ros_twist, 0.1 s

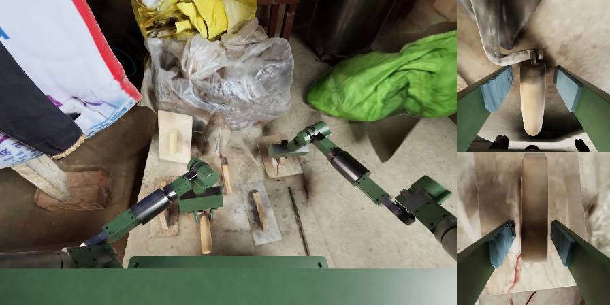R 725 -246 39, 39 3 -92, 8 -100 0, 48. L 439 95 21, -25 -3 -97, 16 -99 -1, 55. Base. Camera 142 -1 875, 58 0 -81, 0 -100 0

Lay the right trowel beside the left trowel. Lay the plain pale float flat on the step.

right_twist: {linear: {x: -0.079, y: -0.007, z: 0.222}, angular: {x: 0.03, y: -0.04, z: -0.02}}
right_gripper: {position: 0.048}
left_twist: {linear: {x: 0.070, y: 0.014, z: 0.224}, angular: {x: 0.01, y: -0.03, z: 0.00}}
left_gripper: {position: 0.053}
cmd_vel: {linear: {x: 0.000, y: 0.000}, angular: {z: 0.01}}
